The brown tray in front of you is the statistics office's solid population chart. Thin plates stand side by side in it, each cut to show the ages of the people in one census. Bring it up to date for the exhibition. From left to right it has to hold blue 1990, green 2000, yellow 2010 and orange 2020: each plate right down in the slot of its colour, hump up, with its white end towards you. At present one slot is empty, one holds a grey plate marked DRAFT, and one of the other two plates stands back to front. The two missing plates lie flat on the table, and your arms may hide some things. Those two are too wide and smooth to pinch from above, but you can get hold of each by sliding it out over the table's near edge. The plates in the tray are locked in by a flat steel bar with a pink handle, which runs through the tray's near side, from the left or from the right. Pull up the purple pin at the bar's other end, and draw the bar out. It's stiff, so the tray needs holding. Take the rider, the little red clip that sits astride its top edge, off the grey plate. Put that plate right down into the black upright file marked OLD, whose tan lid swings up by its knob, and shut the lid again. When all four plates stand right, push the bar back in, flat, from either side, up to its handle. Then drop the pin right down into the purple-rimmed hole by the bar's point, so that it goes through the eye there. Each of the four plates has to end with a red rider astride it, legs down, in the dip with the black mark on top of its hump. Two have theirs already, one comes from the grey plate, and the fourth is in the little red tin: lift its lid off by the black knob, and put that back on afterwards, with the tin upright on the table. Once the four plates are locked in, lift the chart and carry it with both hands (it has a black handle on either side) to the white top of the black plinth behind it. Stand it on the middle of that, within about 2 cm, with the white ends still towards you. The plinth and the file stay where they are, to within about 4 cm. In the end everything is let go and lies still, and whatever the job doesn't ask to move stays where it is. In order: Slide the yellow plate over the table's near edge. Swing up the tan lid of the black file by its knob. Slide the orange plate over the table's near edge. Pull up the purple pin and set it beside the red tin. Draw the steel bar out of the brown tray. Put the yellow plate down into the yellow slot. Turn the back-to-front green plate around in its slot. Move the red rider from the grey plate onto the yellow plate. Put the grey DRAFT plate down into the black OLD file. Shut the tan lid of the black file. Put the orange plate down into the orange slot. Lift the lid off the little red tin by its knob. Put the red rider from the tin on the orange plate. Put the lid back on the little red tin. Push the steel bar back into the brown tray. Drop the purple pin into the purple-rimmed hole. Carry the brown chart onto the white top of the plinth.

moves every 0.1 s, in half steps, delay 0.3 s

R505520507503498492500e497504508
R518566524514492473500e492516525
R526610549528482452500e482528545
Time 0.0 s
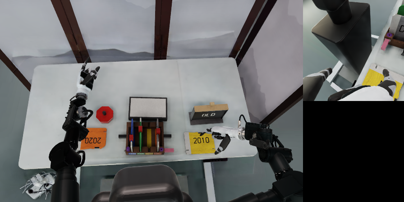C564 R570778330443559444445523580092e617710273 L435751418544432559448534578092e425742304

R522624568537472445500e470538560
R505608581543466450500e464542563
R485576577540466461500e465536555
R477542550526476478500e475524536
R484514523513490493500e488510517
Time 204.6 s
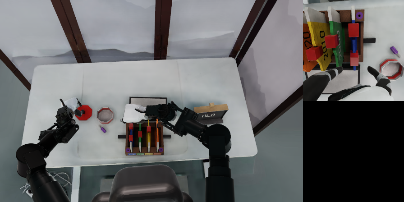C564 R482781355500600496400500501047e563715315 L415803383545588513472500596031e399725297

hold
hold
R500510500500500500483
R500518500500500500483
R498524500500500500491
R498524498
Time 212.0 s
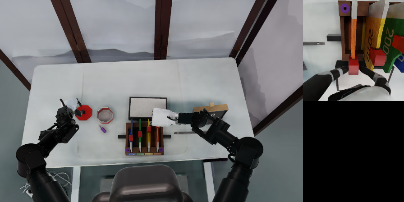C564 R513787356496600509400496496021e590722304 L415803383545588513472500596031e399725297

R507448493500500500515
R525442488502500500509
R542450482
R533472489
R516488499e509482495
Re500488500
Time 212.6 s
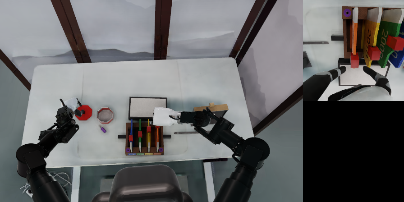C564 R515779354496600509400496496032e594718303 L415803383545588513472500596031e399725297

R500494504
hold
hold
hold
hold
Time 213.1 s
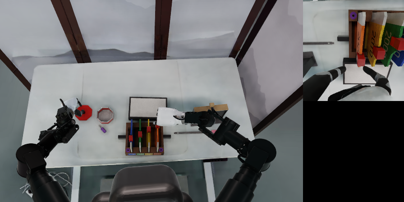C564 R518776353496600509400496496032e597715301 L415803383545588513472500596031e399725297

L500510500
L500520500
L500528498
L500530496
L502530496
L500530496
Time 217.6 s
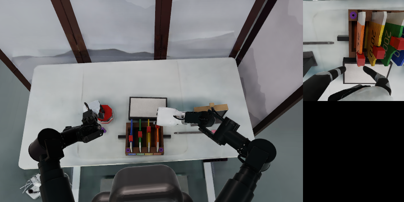C564 R518776353496600509400496496033e597715301 L444801378546588515472499596016e414714308

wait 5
L498508500
L498518502
L500524500500502500490
L500522498
L500518498e512502505
L500514498e514498505
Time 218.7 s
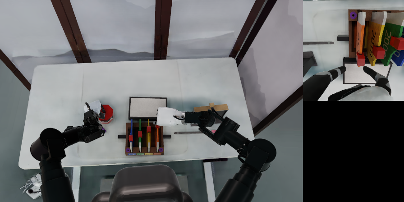C564 R518776353496600509400496496033e597715301 L444802379546588515472498596016e415715308

L506508503
L502508502
L500508498
L500504498
L500502498500502500524
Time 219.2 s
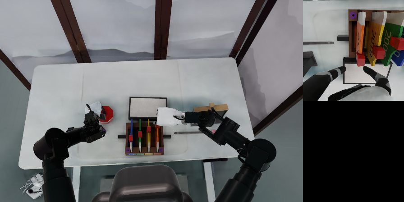C564 R518776353496600509400496496033e597715301 L444806379546588515473498596016e417716309

L500502498498502500524
L500502498498500500515
L498500500500500500505
hold
hold
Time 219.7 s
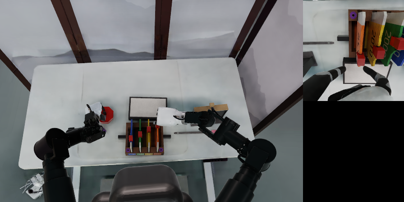C564 R518776353496600509400496496033e597715301 L444806378546588514473498596029e417717309

hold
L499462492506502497489
L497424486512506495489
L488426483525510490495
L482450476533514489500
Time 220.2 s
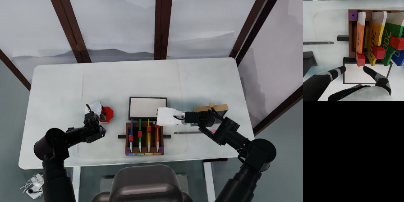C564 R518776353496600509400496496033e597715301 L444805378546588514474498596030e416716308

L477472464531514489500e413534444
L479476462531514487500
L464488457529508487500
L462498450525508488500
L465502449525510488500
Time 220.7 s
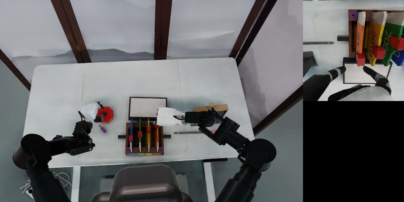C564 R518776353496600509400496496033e597715301 L445789374557577529487473595025e401714299

L470498451527512488500
L475516462511504495500
L482528478
L496506496
hold
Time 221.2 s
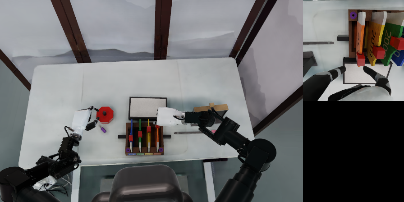C564 R518776353496600509400496496033e597715301 L441783365569559541493449586025e386732277

hold
L533536467483504492500e504512498
L609606385440510474500e513538491
L673640303409518464500e522562484
L623582359444516477500e515542489
L577536405467512485500e511528491
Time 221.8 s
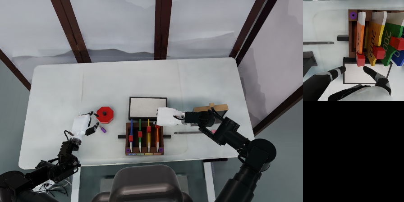C564 R518776353496600509400496496033e597715301 L444790358572561533491460591025e385734274

L536516453483504492500e505514494
L520508476490502495500
hold
hold
hold
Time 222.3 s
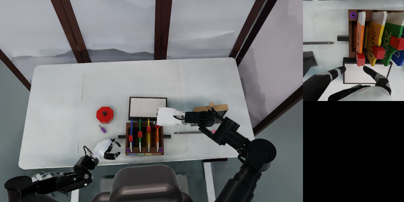C564 R518776353496600509400496496033e597715301 L467806331583556502498500600025e388742272

R526516500490512501500e511506491
R592552500467540505500e535522467
R672594490443572507500e560536437
R718618464429588506500e570536416
R710608441435582504500e562524415
R650572445456556502500e542512438
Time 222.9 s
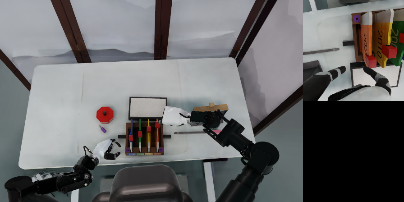C564 R529782353493600495401494516033e600717297 L467807331583556502497500600025e388743272

R569532470482524498500e519504472
R517510489496506500500
R500502496
hold
hold
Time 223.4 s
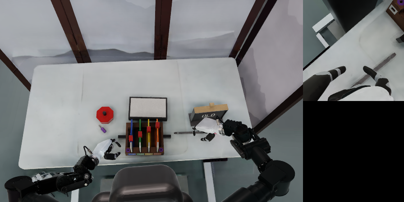C564 R563799344480591465420505560033e611721283 L467807331583556502497500600025e388743272

hold
R504504504498506504500e498506500
R516510520495522512500e498516498
R537520535492542521500e497532494
R560530544489558529500e497544486
R585540542489568533500e496552480
R603548534489572531500e496554476
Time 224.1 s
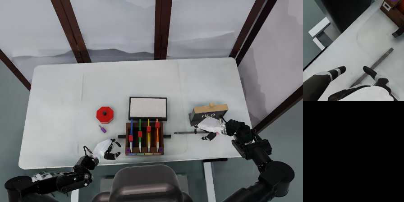C564 R566799348469589466428501569033e611724282 L467807331583556502497500600025e388743272

R613550518492566525500e494548473
R600546503494554520500e496540478
R567532496497534512500e497526484
R525518494498514504500e499512492
R500506496
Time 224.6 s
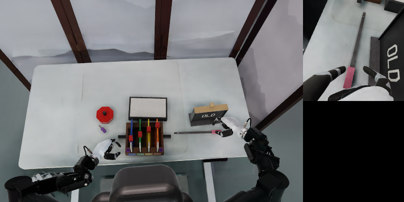C564 R589806358433574492479493598033e611734278 L467807331583556502497500600025e388743272

R496502498
hold
hold
hold
R500510500
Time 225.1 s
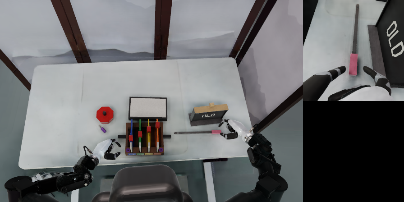C564 R594809357430572498490493599033e610737276 L467807331583556502497500600025e388743272

R496520500
R488528499
R486528499
R488526499498498502483
R488522499498498502483
R490512501500498500491
R490504503
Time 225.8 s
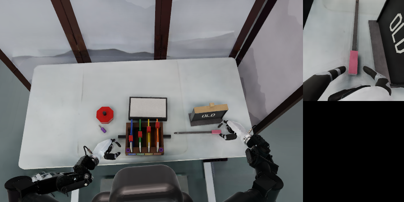C564 R595814357431572498491493599032e608740277 L467807331583556502497500600025e388743272

R494500501500500500489
R494500501500500502489
R496500500500500502495
R498500500500498500495
R496500500500498500495
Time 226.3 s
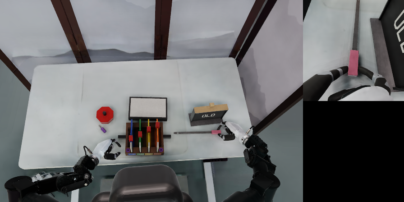C564 R593816357431572498490494599015e607742278 L467807331583556502497500600025e388743272

hold
hold
R495460493502504502490
R491420487504506502490
R498420454510516501490
